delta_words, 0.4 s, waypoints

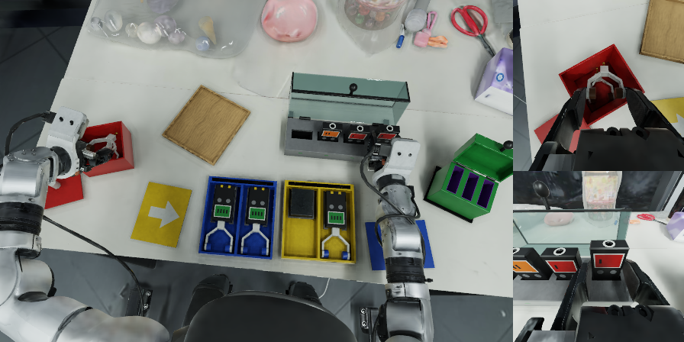R 265 629 308, 10 23 97, 100 0 -10, 40. L -323 624 277, 17 80 57, 95 2 -31, 53. Camera 692, 0 94 35, 100 0 0

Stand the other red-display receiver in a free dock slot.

R left 2 down 12 near 2 tipaway 0 close 11 L right 0 tipaway 0 close 11
